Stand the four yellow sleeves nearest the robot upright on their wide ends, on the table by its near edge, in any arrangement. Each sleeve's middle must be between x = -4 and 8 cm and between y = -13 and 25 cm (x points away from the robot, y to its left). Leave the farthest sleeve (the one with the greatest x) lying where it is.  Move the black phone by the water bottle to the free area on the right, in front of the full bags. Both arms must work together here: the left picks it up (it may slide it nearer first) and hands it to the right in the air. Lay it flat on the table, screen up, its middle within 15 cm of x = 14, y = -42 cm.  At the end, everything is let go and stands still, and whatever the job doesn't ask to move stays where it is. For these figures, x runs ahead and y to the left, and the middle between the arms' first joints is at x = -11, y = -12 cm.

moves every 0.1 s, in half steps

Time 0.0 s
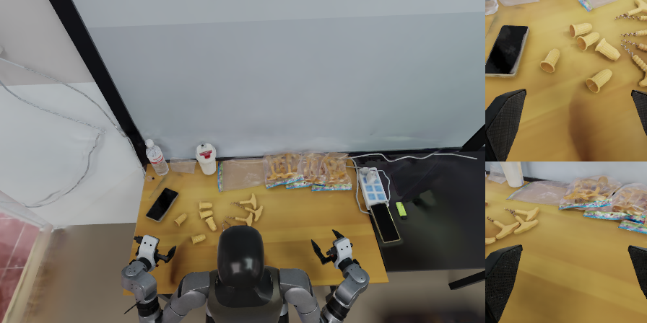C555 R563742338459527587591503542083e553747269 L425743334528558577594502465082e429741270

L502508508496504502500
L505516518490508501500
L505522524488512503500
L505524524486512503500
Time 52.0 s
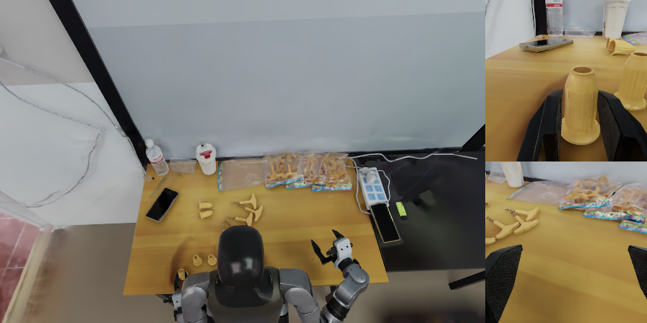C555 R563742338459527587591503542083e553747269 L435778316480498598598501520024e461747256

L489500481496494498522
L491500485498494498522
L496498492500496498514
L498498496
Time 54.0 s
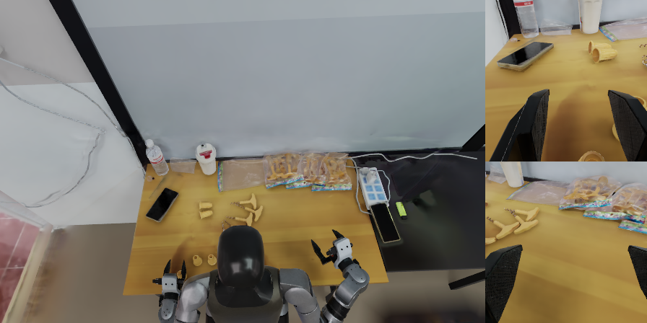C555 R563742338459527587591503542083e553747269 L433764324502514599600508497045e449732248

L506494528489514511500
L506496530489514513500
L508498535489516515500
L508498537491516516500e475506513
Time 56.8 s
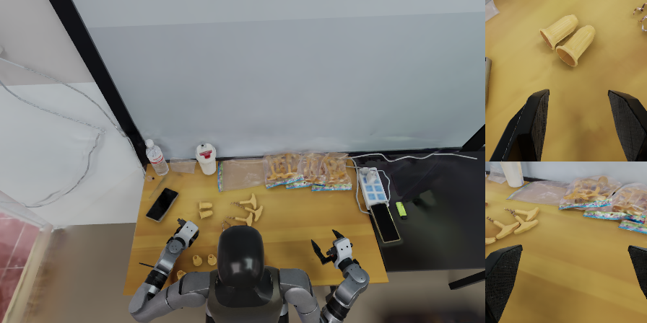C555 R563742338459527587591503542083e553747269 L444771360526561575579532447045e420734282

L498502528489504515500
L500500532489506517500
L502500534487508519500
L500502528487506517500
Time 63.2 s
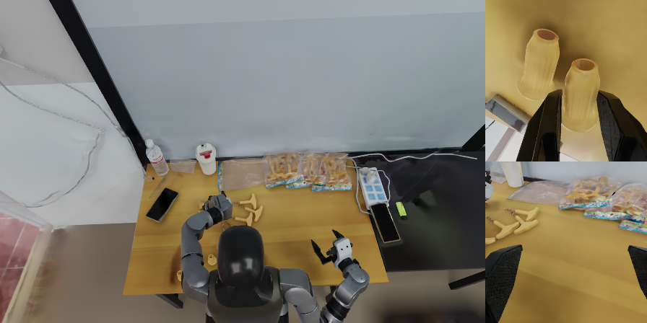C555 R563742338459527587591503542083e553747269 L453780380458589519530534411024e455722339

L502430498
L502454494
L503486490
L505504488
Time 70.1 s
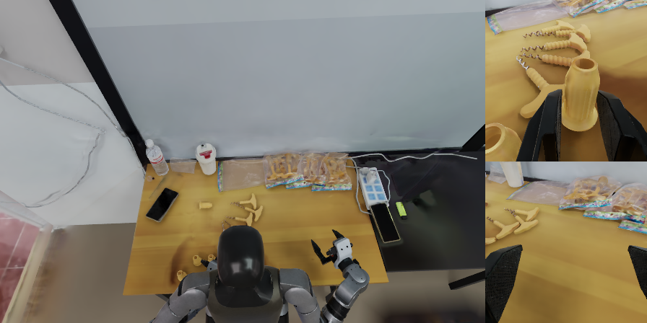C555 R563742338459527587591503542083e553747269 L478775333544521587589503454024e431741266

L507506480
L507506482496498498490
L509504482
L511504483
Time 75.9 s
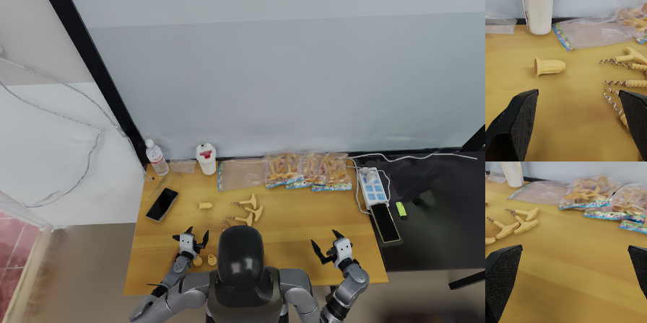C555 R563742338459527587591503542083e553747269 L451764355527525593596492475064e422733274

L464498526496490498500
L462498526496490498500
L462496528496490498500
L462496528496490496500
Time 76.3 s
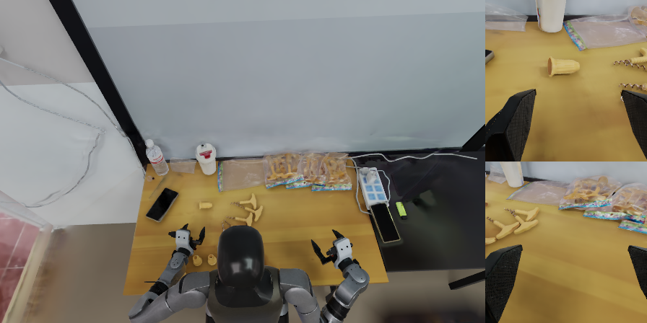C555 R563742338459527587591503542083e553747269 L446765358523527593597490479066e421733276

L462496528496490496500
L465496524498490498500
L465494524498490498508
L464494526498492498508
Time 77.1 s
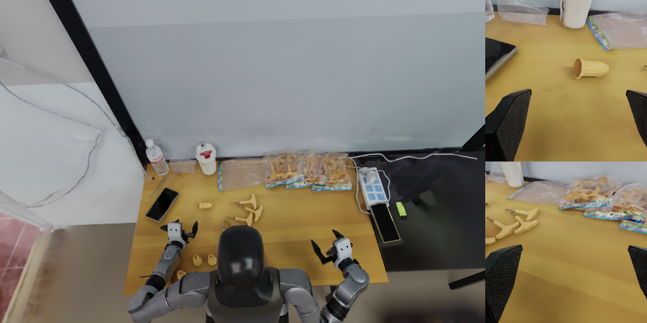C555 R563742338459527587591503542083e553747269 L437767364517533593598488486074e420733280

L460492528498490496500
L463490524498490496500
L463492522498490496508
L461490524498490496508e501506510
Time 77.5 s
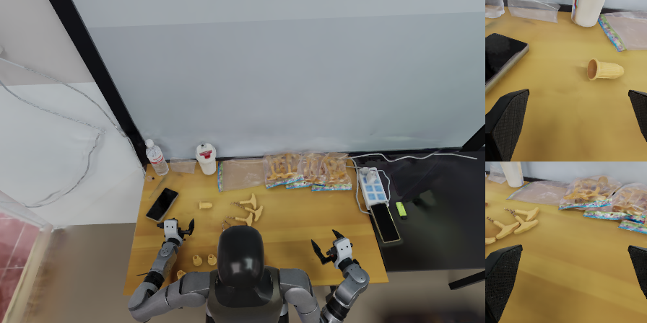C555 R563742338459527587591503542083e553747269 L432768367514535592599486490079e419733282

L458490526498488496500
L456488526498488496500
L456488526498488496500
L456488526498490496500
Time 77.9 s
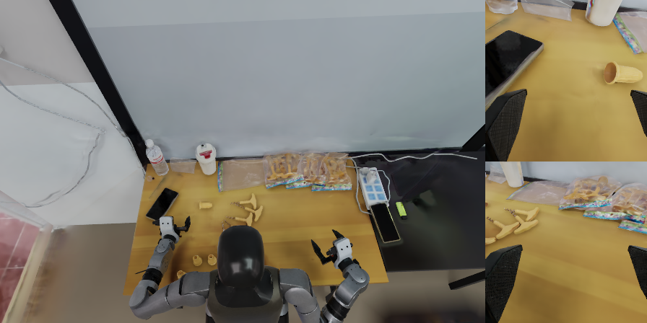C555 R563742338459527587591503542083e553747269 L427769370511539592599485495081e419734284

L456488526500490496500
L461486524500490496500
L463486522500488494500
L461488520498488494500
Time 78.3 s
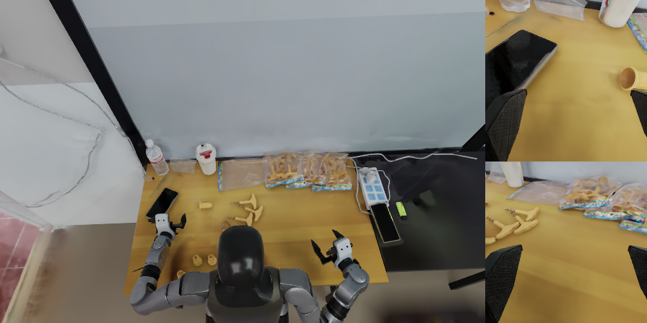C555 R563742338459527587591503542083e553747269 L422770372507541591599484499081e419734287

L459488522498488494500
L457488522498490494500
L457488522498490494500
L457488522498488494500
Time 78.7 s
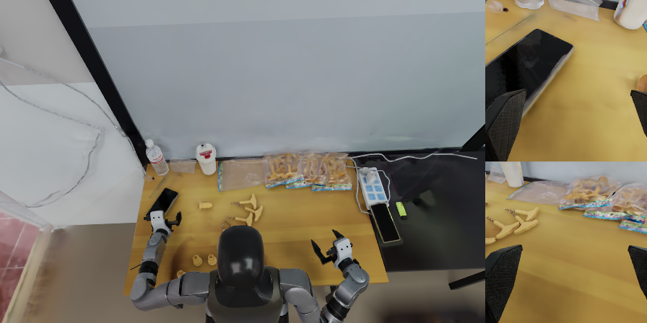C555 R563742338459527587591503542083e553747269 L417771375504544590598482504081e419734290

L457488522498488494500
L463486520498490494500
L463488518498488494500
L461486518498488494500
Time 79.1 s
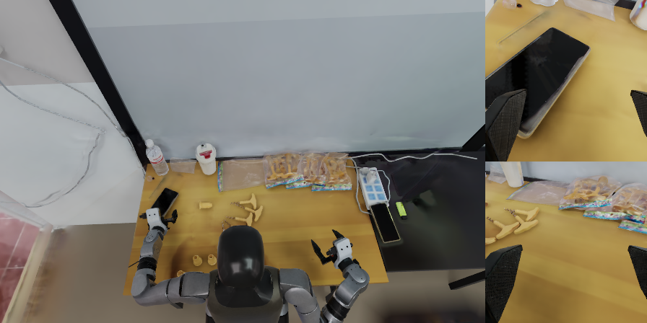C555 R563742338459527587591503542083e553747269 L412772377501547588598481509081e419734293

L457486518498486492500
L457488518498486492500
L457486518498486492500
L459486518500488492500
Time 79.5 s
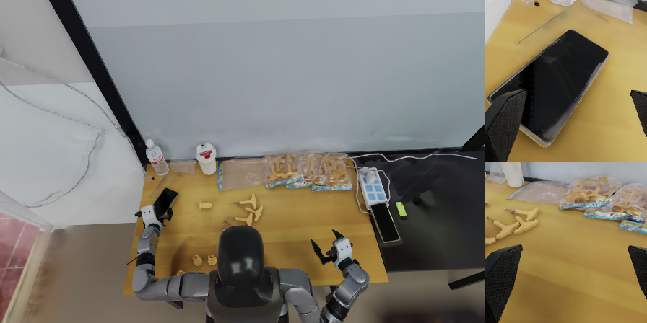C555 R563742338459527587591503542083e553747269 L407772378497550587597480515081e419734296

L463488514500488492500
L465486514500488492500
L475486513502492494500
L477486513502492494500
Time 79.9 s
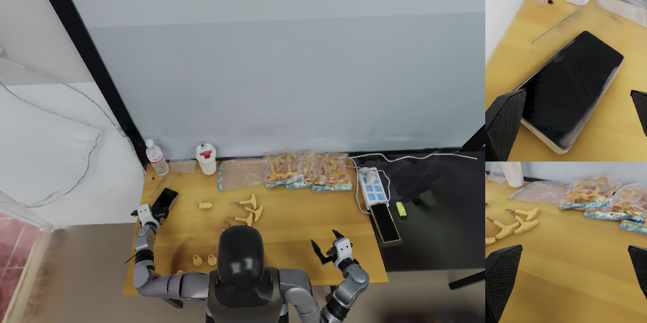C555 R563742338459527587591503542083e553747269 L402774380495553585595478520081e420734300

L475486511502490494500
L473484512502490494500
L475484511502490494500
L477484511502490496500
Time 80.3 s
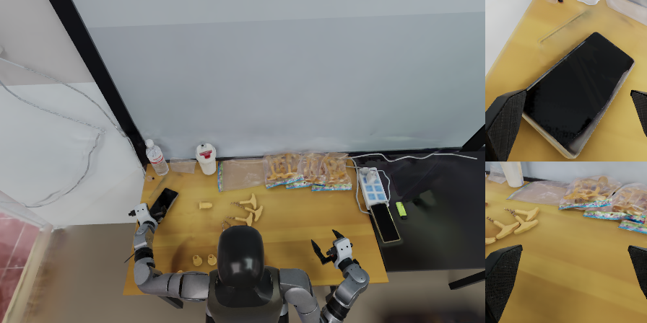C555 R563742338459527587591503542083e553747269 L399774380493555583594476524081e420734302

L479484511502492496500
L481484511502492496500
L481484511502492496500
L483484511504494496500
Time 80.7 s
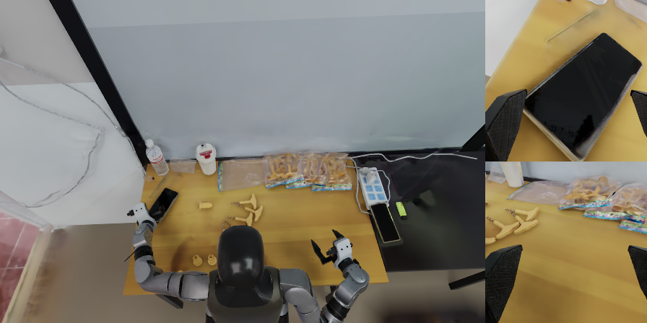C555 R563742338459527587591503542083e553747269 L398775381491556582593475527081e420733304

L483482511504494498500
L481484509502494498500
L483484509502494498500
L481484509502494498500
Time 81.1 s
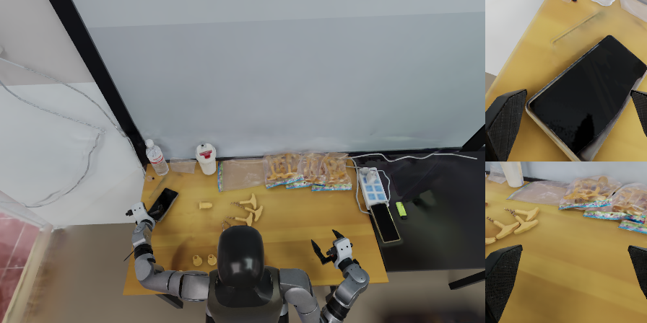C555 R563742338459527587591503542083e553747269 L396775381490557581592474529081e421733305

L483484509504494498500
L483484511504494498500
L483484511504494498500
L481484509502494498500
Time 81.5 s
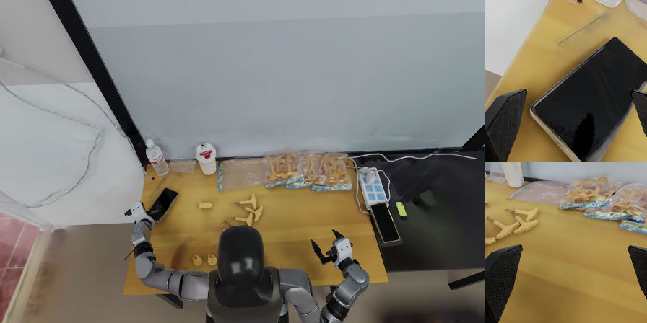C555 R563742338459527587591503542083e553747269 L394776381489558581591473531081e421733307

L486484507502494498500
L490484507
L491482510
L491480510506498500500
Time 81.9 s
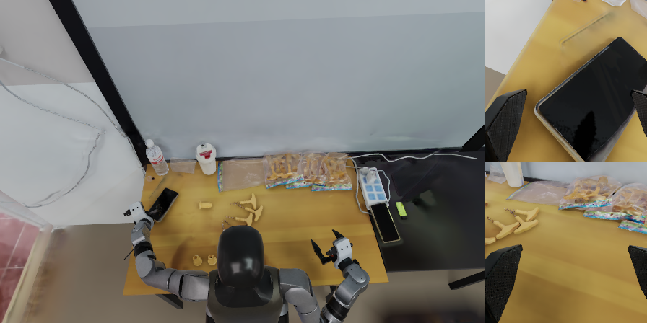C555 R563742338459527587591503542083e553747269 L394776381488559580591473533081e422733308

L493480510506498500500
L493480510506498500500
L494482508
L496486506
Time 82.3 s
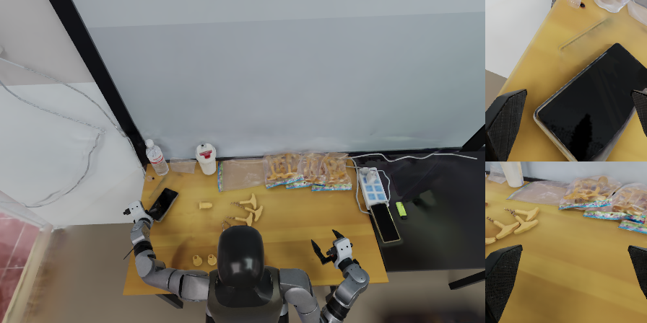C555 R563742338459527587591503542083e553747269 L393775382488558581591473533081e422733308

L496492502
L498494502
hold
hold
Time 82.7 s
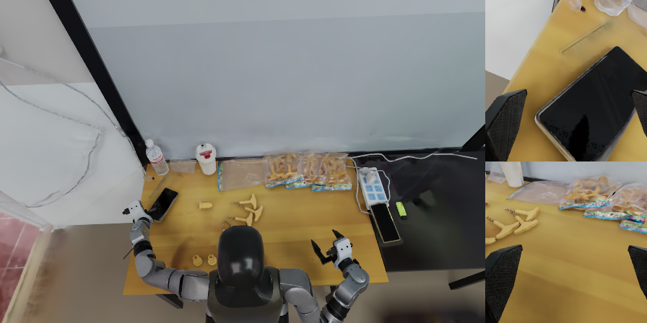C555 R563742338459527587591503542083e553747269 L393774382487557581591473533081e422732308

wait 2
L496512502500492500500
L490522505500484500500
L490522505500484500500
L494526502500490500500
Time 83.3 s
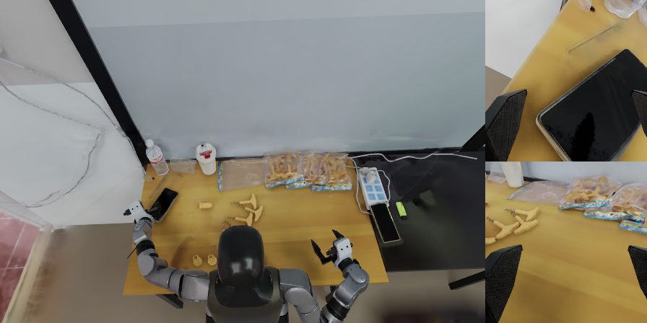C555 R563742338459527587591503542083e553747269 L392777383482557580588472539081e423734310

L496530500
L500528498
L500526496
L502526498
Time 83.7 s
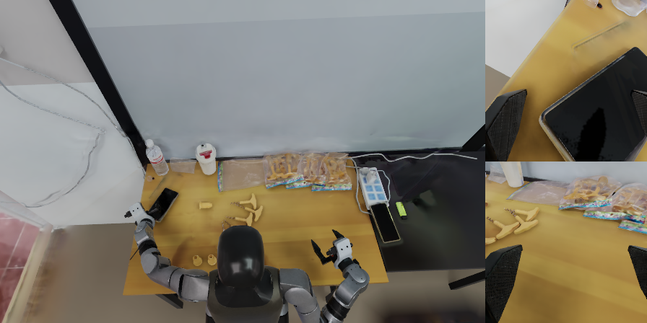C555 R563742338459527587591503542083e553747269 L391779383481556580587471541081e425735311

L514522503
L522514505
L532508502498520502500
L536504498500534500500
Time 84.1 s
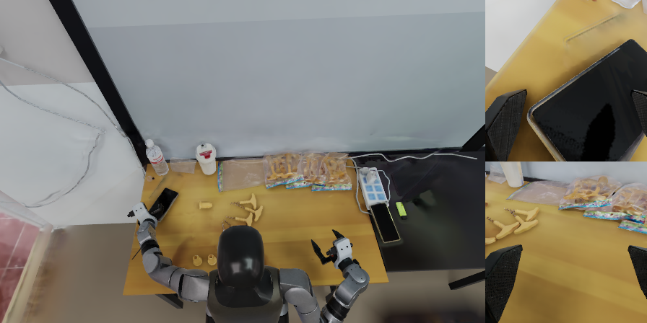C555 R563742338459527587591503542083e553747269 L394781384482556581588472539081e425736312

L524508493498530500500
L521508489496524504500
L523508489498522502500
L527508490498526502500
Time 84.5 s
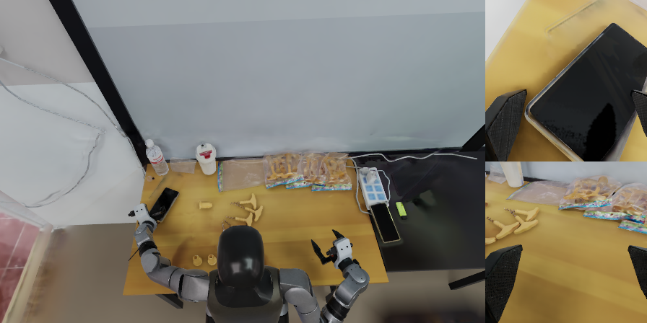C555 R563742338459527587591503542083e553747269 L398781383497556583593471523081e425735311

L525506491498522502500
L519508489496518504500
L519506491498518502500
L520506493498518502500
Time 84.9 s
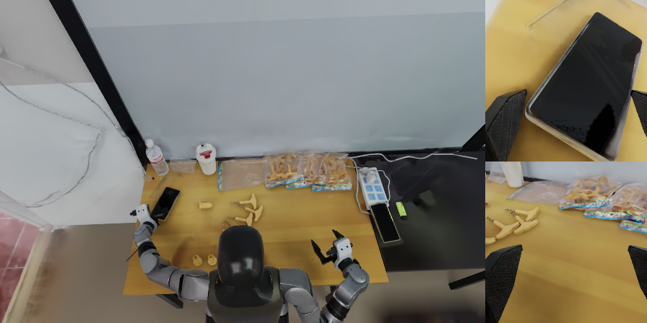C555 R563742338459527587591503542083e553747269 L400781382505556583595471513081e424735311

L517508491498514502500
L515508491498514502500
L514506493498512502500
L510508493496510502500
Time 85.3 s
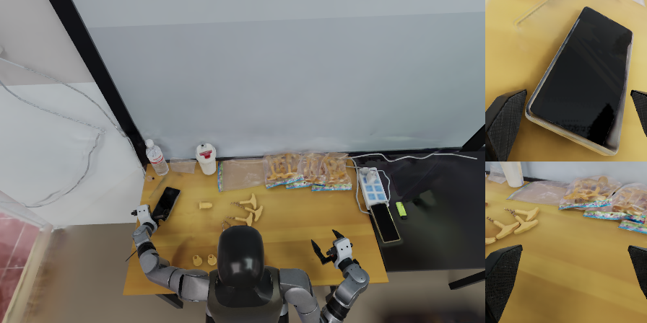C555 R563742338459527587591503542083e553747269 L402781381510556583596471507081e424735311

L512508493496510502500
L513508491496510502500
L513508491498510502500
L513508491498510502500
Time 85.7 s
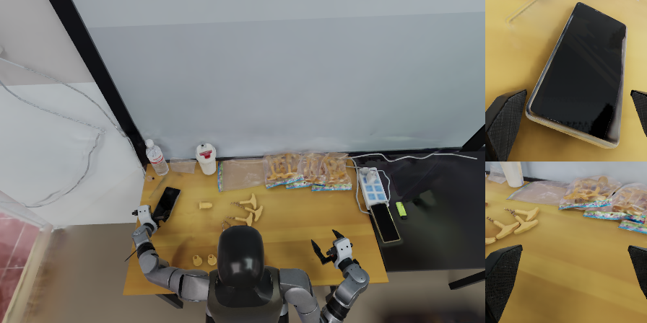C555 R563742338459527587591503542083e553747269 L404781380514556582596472503081e424735310

L514508493498510502500
L514508493498512502500
L515508491498512502500
L511508491496510502500
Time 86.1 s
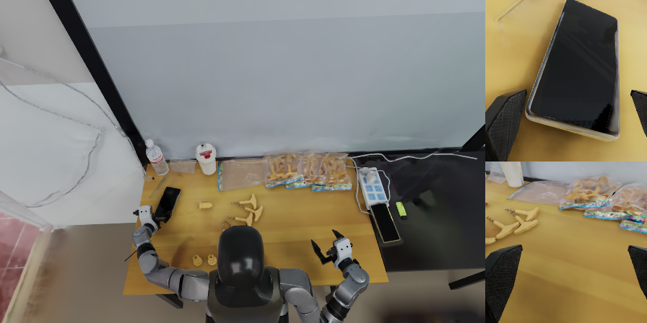C555 R563742338459527587591503542083e553747269 L405781380518555581596472499081e424735310

L511508491496508502500
L508508492496506502500
L506508494
L504508496
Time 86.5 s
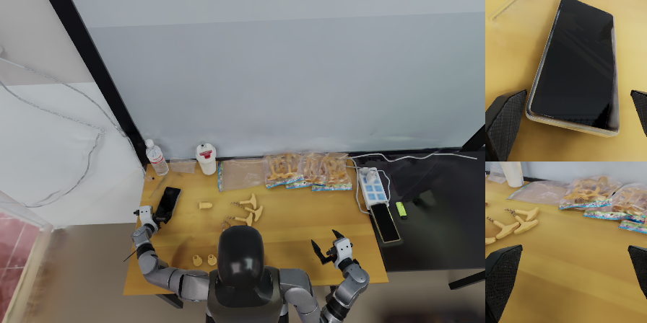C555 R563742338459527587591503542083e553747269 L406781379519556581596472496081e423735309

L504508496
L502508496
L502506496
L502506498
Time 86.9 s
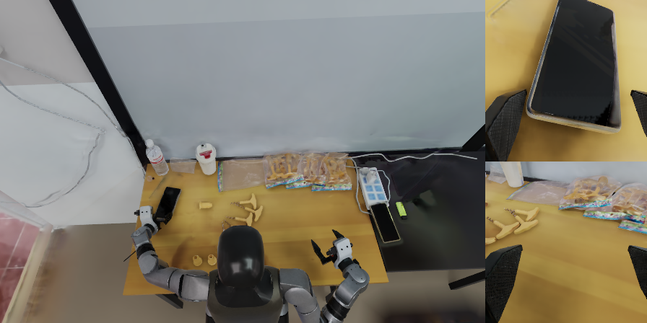C555 R563742338459527587591503542083e553747269 L406782379520557580596472496081e423735309

hold
hold
hold
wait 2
L502496506495506510500
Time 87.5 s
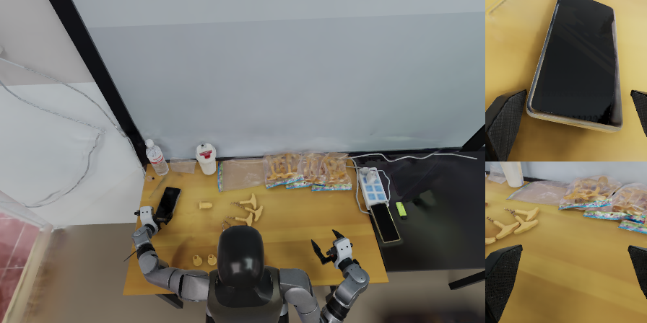C555 R563742338459527587591503542083e553747269 L406782379520557579596473495081e423735310

L501494512491512521500
L501494514488516531500
L499494514486518533500
L501496512486518533500
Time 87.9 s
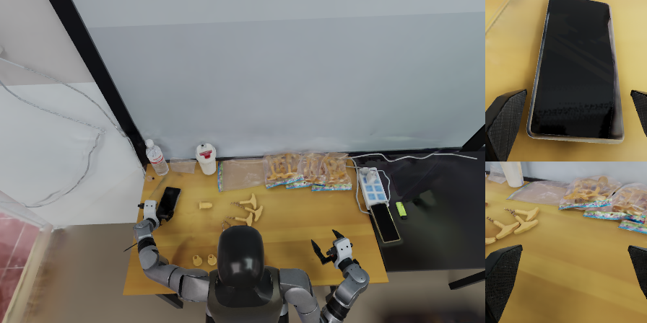C555 R563742338459527587591503542083e553747269 L408780382518565574598488486081e424732313

L499496512486516533500
L496504504489510523500
L496504502495504512500
L494512498
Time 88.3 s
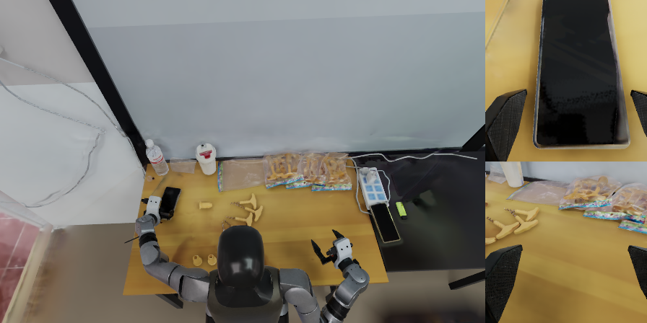C555 R563742338459527587591503542083e553747269 L408780384514571569598499481081e424731315

L498514500
L496518498
L496514500
L498512502
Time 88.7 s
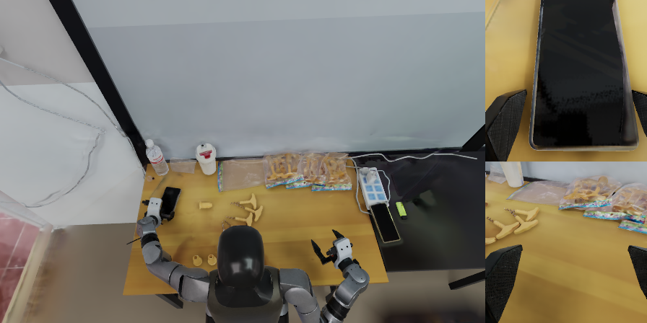C555 R563742338459527587591503542083e553747269 L407784383514571569598499481081e426732316

L496512502
L496508500
L496504498
L498500500500500502478
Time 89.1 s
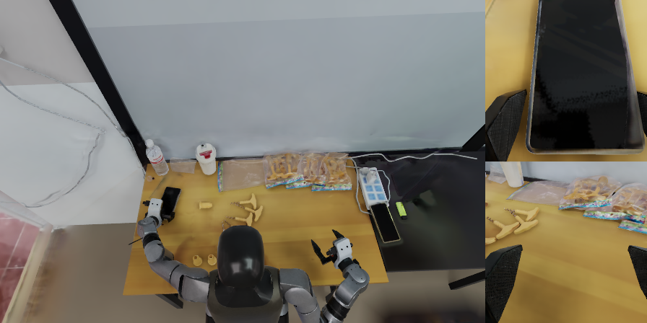C555 R563742338459527587591503542083e553747269 L407785383514571569598499481081e427733317

L498500500500500500478
L496498500500500500484
L496498500500500500484
L498500500500500502484
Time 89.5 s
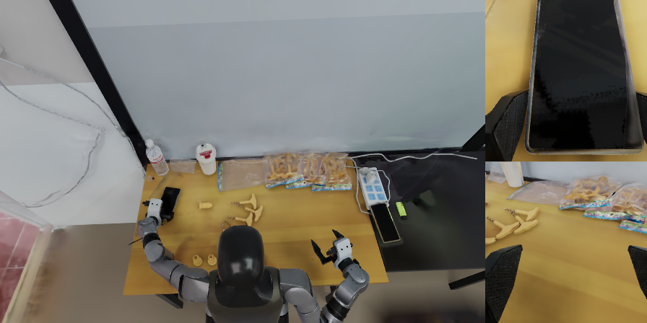C555 R563742338459527587591503542083e553747269 L407785383514571569598499481076e427733317

L498484500
L500468498
L509438490
L521410489504500492490
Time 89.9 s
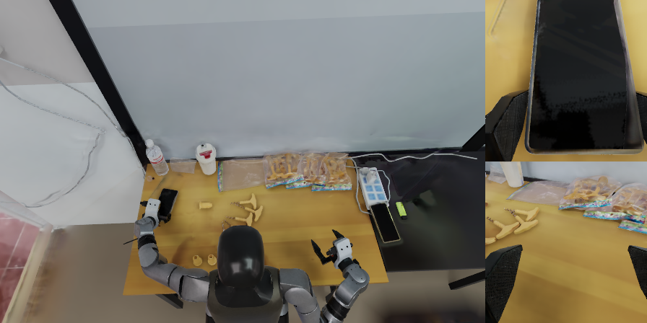C555 R563742338459527587591503542083e553747269 L405780379510574566598503482076e423730312

L528424500509502490490
L531454514509502488490
L519480515509500490490
L503482510506498494490
